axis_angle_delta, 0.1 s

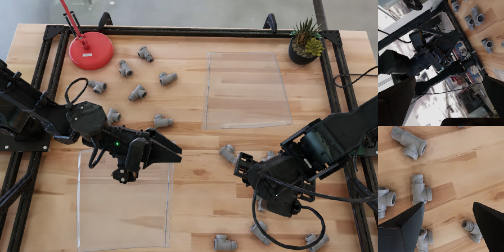R -164 -156 102, -11 21 -97, 29 94 17, 53. L -110 39 172, -21 -97 -10, 51 -2 -86, 75. Camera -289 18 749, 39 -1 -92, 1 -100 1

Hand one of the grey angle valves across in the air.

right position: -0.7 -2.2 -3.0; rotation: -0.77 -0.46 0.44 13.1; gripper: 5.9
left gripper: 7.5
